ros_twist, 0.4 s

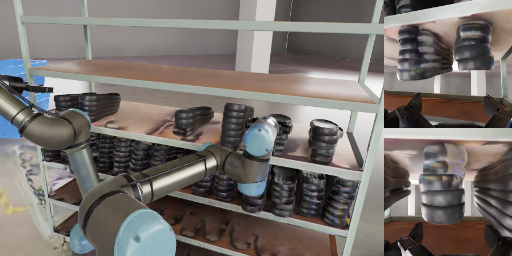R 654 151 1020, 55 83 -11, -84 55 1, 88. L -171 668 1048, 75 61 -24, -63 78 0, 87. Camera 162 -731 1319, 22 92 -32, 97 -22 3

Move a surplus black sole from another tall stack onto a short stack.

right_twist: {linear: {x: -0.166, y: 0.041, z: 0.051}, angular: {x: -0.06, y: 0.05, z: 0.03}}
right_gripper: {position: 0.088}
left_twist: {linear: {x: 0.000, y: 0.000, z: 0.000}, angular: {x: 0.00, y: 0.00, z: 0.00}}
left_gripper: {position: 0.088}
